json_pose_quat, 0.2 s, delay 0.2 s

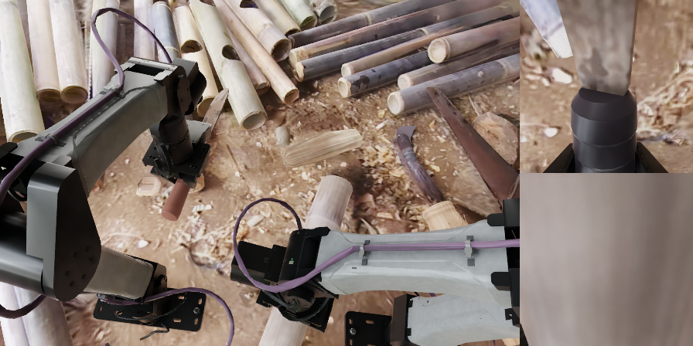R 29 -34 37, -2 -3 -100, -28 -96 3, 68. L 214 197 132, -4 0 -100, -12 -99 0, 29. Camera -104 18 705, 52 6 -85, 12 -99 1
{"right": {"position": [0.029, -0.034, 0.037], "rotation": [0.015, 0.990, -0.142, -0.009], "gripper": 0.068}, "left": {"position": [0.214, 0.197, 0.132], "rotation": [0.000, 0.998, -0.062, -0.021], "gripper": 0.029}}

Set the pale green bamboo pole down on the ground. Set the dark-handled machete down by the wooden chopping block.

{"right": {"position": [0.030, -0.033, 0.045], "rotation": [0.006, 0.990, -0.143, -0.004], "gripper": 0.090}, "left": {"position": [0.218, 0.197, 0.141], "rotation": [0.000, 0.998, -0.062, -0.005], "gripper": 0.000}}
